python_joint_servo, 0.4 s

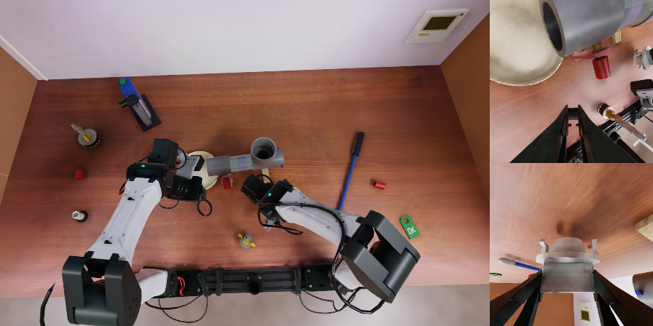R joints 46 94 52 -52 34 -80, 239 -135 66, 37 -43 -82, 79 61 4, 54. L joints -8 84 55 -54 25 2, 248 144 109, 5 -44 -90, -20 -88 42, 15. Camera 37 15 903, 35 0 -94, -4 -100 -1
right.servo_j([0.802, 1.644, 0.905, -0.900, 0.600, -1.391])
right.gripper.move(0.054)
left.servo_j([-0.139, 1.463, 0.952, -0.948, 0.440, 0.038])
left.gripper.move(0.015)

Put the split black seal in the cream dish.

right.servo_j([0.828, 1.810, 0.957, -0.869, 0.801, -1.370])
right.gripper.move(0.043)
left.servo_j([-0.041, 1.833, 1.294, -1.189, 0.281, -0.425])
left.gripper.move(0.000)
